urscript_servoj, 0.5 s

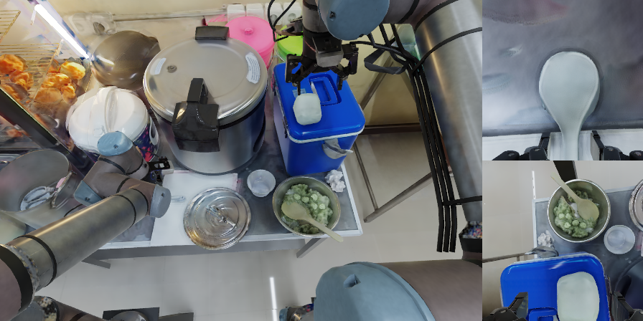R joints 89 -84 70 -74 -101 5, 516 -232 424, -4 -19 -98, 8 98 -19, 87. L joints 70 -80 129 -135 -99 76, 419 251 29, -12 -13 -98, 99 -10 -10, 45. Camera 76 -23 874, 49 -2 -87, -6 -100 -1
servoj([1.5553, -1.4681, 1.2281, -1.2873, -1.7553, 0.0884]) # right
rq_move(1) # right
servoj([1.2163, -1.3962, 2.2510, -2.3607, -1.7288, 1.3282]) # left
rq_move(125) # left

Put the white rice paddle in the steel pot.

rq_move(0) # right
servoj([1.2162, -1.3922, 2.2527, -2.3671, -1.7289, 1.3281]) # left
rq_move(255) # left
